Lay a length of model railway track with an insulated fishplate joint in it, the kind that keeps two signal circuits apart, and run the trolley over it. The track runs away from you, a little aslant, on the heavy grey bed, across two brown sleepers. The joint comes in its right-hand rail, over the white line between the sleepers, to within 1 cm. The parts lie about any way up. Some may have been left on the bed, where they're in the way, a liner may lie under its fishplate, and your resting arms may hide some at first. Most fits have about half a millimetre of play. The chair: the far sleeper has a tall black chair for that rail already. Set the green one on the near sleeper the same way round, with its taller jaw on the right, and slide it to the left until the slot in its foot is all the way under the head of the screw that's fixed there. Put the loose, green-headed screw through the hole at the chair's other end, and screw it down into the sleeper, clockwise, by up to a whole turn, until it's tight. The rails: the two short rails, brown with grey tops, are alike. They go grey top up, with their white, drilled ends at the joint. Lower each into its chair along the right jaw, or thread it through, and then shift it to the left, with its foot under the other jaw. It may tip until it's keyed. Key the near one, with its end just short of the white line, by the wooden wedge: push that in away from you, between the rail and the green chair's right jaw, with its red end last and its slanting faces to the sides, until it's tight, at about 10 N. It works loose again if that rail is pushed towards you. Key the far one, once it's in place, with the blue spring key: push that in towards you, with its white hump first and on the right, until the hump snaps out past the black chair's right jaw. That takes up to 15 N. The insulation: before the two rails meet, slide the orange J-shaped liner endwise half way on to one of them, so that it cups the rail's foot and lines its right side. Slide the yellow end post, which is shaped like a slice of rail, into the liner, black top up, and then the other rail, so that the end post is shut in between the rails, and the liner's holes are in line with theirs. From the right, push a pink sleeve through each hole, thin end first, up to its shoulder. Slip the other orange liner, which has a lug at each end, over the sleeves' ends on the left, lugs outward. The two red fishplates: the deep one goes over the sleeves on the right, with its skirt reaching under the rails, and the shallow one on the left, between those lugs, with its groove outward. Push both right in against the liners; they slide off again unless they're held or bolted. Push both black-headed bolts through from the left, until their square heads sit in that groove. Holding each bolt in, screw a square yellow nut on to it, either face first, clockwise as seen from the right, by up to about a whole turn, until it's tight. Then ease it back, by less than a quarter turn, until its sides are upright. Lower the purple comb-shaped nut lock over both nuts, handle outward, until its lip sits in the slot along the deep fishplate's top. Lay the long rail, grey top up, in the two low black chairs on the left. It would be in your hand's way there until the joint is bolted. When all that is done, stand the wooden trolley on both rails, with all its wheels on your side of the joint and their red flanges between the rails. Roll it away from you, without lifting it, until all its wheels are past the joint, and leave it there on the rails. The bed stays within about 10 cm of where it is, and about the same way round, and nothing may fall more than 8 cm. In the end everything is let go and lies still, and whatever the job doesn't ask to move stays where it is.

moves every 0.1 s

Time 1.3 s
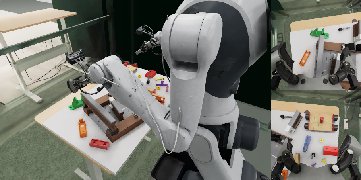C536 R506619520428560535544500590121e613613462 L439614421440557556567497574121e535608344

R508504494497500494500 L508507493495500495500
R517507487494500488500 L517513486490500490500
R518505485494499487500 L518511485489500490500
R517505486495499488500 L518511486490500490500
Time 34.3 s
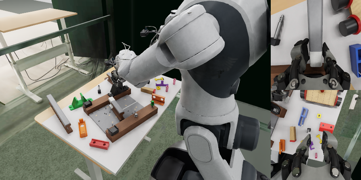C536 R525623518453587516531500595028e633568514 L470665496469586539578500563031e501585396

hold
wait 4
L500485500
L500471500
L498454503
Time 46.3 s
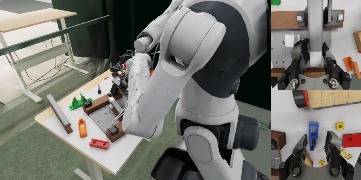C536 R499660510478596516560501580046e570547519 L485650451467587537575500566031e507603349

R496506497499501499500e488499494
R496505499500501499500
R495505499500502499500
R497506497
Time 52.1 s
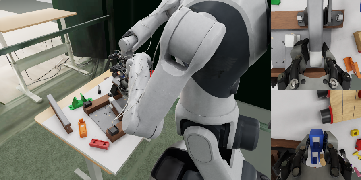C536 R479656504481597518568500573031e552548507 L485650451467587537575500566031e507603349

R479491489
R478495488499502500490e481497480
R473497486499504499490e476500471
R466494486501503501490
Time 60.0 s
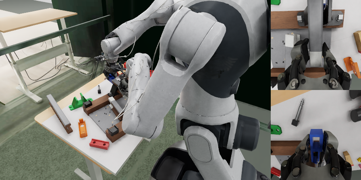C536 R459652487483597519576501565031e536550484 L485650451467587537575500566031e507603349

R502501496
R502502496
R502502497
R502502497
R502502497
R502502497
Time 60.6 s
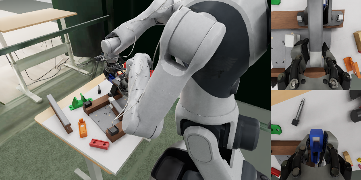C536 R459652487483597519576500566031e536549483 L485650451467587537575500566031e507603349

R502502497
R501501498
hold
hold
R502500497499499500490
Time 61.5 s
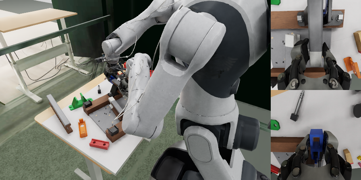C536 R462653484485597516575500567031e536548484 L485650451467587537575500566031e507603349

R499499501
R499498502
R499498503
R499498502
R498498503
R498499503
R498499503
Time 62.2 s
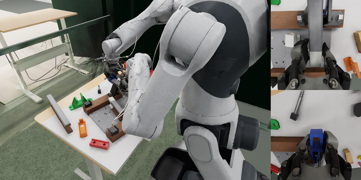C536 R462653484485598516575501566031e536548484 L485650451467587537575500566031e507603349

R498498503
R498498503
R498499503
R498499503
R498498503
R500499501
R502499498
R503499496
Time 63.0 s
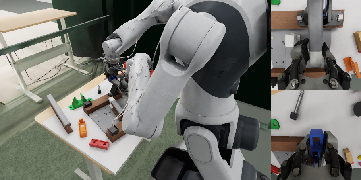C536 R462653483485597517575500566031e536547485 L485650451467587537575500566031e507603349

R503499497
R503499497
R503499496e498491497
R502499498e497491495
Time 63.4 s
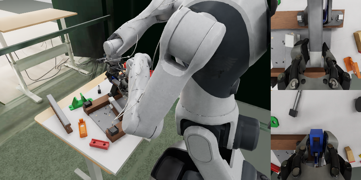C536 R464653481485598516575501566031e536546485 L485650451467587537575500566031e507603349

hold
R499499501
R499499501
R499499502
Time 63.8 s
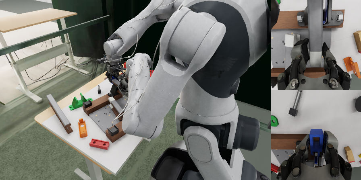C536 R464653481485597516575501566031e536545484 L485650451467587537575500566031e507603349

R499499502
R499499502
R499499502
R498499502
R499499502
R499499501
R499499501
R499499502
R499499502
R499499501500501500514
R499499501500501500510
R498499502500500501508
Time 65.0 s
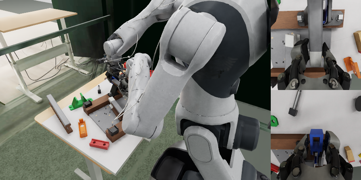C536 R464653481485598516575501566040e536545484 L485650451467587537575500566031e507603349

R498499501
R498499502
R498498503
R498498503
R497498503
R497498503
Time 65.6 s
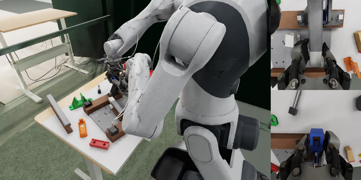C536 R465653481485598516575501566040e536545484 L485650451467587537575500566031e507603349

R497498503
R498499502
R498499502
R498498502
R498498502
R498498503
R497498503
R497498503
R497498503
R498499503
R498499503
R498499502
R498499502 L500500500499500500514
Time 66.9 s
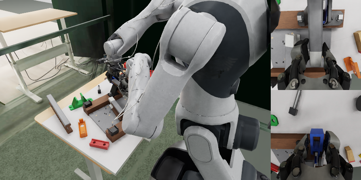C536 R465653481485598516575501566040e536545484 L485650451467587537575500566031e507603349

R498499503 L500500500499500500510
R498498503 L500500501500500500508
R498498502
R498499503
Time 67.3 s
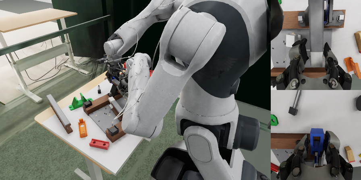C536 R465653480485598516575501566040e536545484 L485650451467587537575501566039e507603349

R497498503
R497498503
R498499503
R498499502
R498499502
R498499502
R498499502
R498499502
R499499502
hold
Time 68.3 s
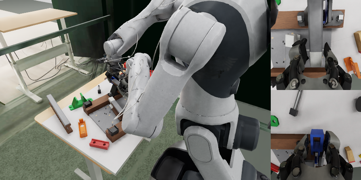C536 R464653481484597516575501566040e536545484 L485650452467587537575500566039e506603349

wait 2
L502494497
L504489495
L504479490
L504472486
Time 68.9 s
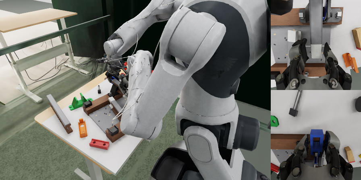C536 R464653481484597516575501566040e536544484 L487644448468587536575500566039e505602347

Re497496494 L493473482
Re497496493 L482477479
L477480477e493493480
L478480477e493491479
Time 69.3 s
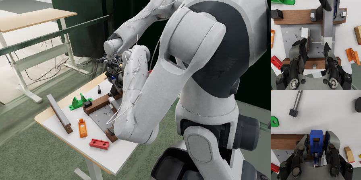C536 R464653481484597516575501566040e536543483 L481635440468587537575500566039e501599340

L479481476
L477481476
R501495498 L477483475
R501491498 L476484474e486479473
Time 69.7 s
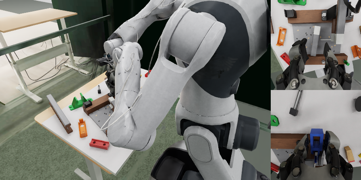C536 R464652481484597516575501566040e536542483 L473629430468587537575500566039e498594331

R501488499 L476485475501499501500e484476472
R502484499499501500505e501482500 L474486474
R502480498498501501505e502478501 L474489473
R501479500 L475492472
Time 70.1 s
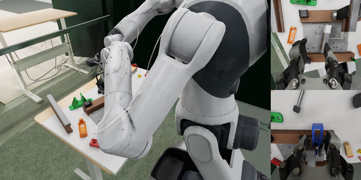C536 R465645479484598515575503566044e537536484 L464624420468587538575499566039e495586320

R501486500495501503500 L475495472e495473472
R500492500490502505500 L475497472e495470471
R501494503488502505500 L474498470
R501495506488502505500 L474499471499498501500
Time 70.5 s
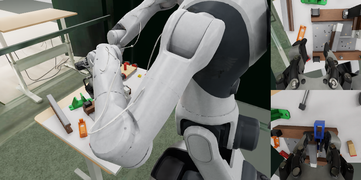C536 R465642479477597501575517564044e540532491 L454623410467586538575499566039e494576309

R501496509488503505500 L474500470
R501497511489503505500 L475500471
R501498518487503506500 L485500482
R502500525484503507500 L495500493
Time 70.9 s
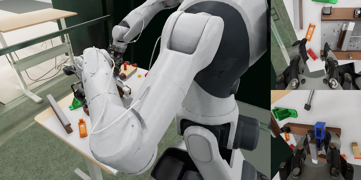C536 R464640483468593483574536557044e546533500 L447623401466587537574500567039e496571304

R503507529483504507500
R504513526483504506500
R505525517484504506500
R503530510486504506500
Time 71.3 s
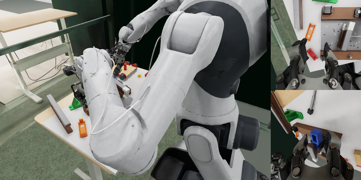C536 R464645491457583464571556543044e552543507 L447623401466587537574500567039e496571304

R505527504489503503500
R501521501493502501500
R497517498496501501500
R497515494497500501500
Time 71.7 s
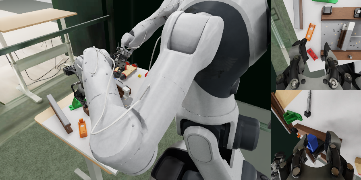C536 R464652492454578458570562537044e553553507 L447623401466587537574500567039e496571304

R498512494497500501500
R498510496
R499509496498501500500
R499508495
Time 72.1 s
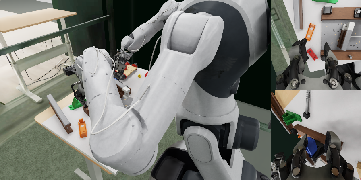C536 R463656491452576456569563535044e552557505 L447623401466587537574500567039e496571304

R499508496498500500500
R498508496497500501500
R499507497
R501505497
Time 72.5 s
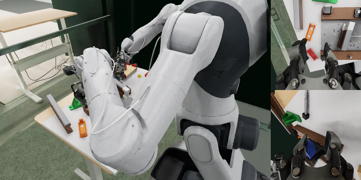C536 R463658490452575454569565533044e552561503 L447623401466587537574500567039e496571304

R501501498
hold
hold
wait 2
R503500496
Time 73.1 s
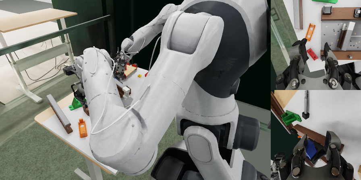C536 R463658489452575454569565533044e552561503 L447623401466587537574500567039e496571304

R505500492
R505499492
R505499494
R504500495
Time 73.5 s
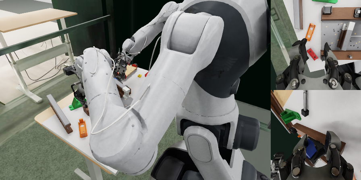C536 R464658487451574454569565532044e553559505 L447623401466587537574500567039e496571304

R505501494
R505501495
R505501495
R505501494
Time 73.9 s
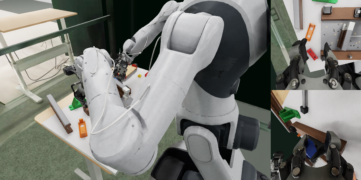C536 R466658485451574454569565532044e553558506 L447623401466587537574500567039e496571304

R506501495
R506501495
R505502496
R504502495
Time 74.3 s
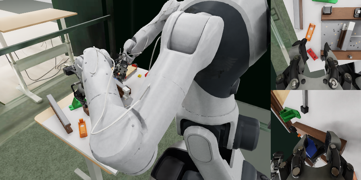C536 R466658485450574455569565532044e555557507 L447623401466587537574500567039e496571304

R504502495
R504502495
R504502496
R504502496
R504502495
R504502495
R504502495
R504502495
R504502495
R504502496
R504502495
R504502495e510511505
R504502495e519522509
R504503494497501500500e523529509
R503503494496501500500e523531505
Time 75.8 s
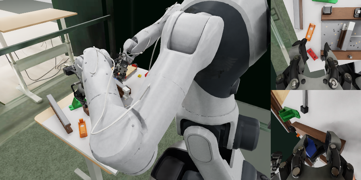C536 R466658485451575456568565534044e561564510 L447623401466587537574500567039e496571304

R504503494497500499500e521533500
R504503494497500499500e520533496
R503503494497501499500
R503503494497501499500
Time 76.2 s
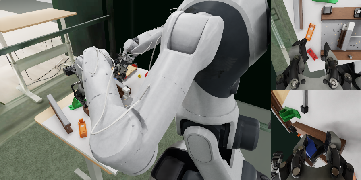C536 R466658485451574455569565532044e567574509 L447623401466587537574500567039e496571304

R503503495
R504503495
R504503495
R503503495
R503503495
R503503495
R503503495
R503503495
R503503495
R503502495
R503502495
R499501503
R495499510
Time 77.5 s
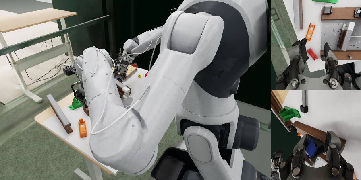C536 R466658485452574453569565532045e566573509 L447623401466587537574500567039e496571304

R495485516504498500493
R494468520509497501493
R496455516515495502495
R498450511519494503500
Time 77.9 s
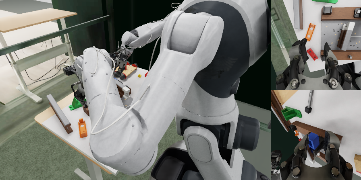C536 R466647489455581462567559545039e568566513 L447623401466587537574500567039e496571304

R510453507518493503500
R521460510517493502500
R530477513513495501500
R532489513509497502500
